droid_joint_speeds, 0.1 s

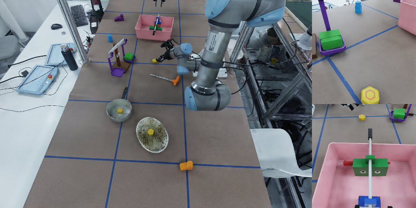R joints 71 -99 95 -22 154 -20, 410 -540 209, 7 56 -82, 99 -11 1, 44. L joints -11 -121 -88 -143 -64 -38, 386 0 64, 59 -46 -67, -62 -79 0, 46. Camera 366 1136 1015, 2 -59 -81, -100 -4 0

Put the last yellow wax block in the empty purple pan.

[0.00, 0.00, 0.00, 0.00, 0.00, 0.00, 0.50, -0.07, -0.20, 0.37, -0.17, -0.08, 0.01, 0.48]
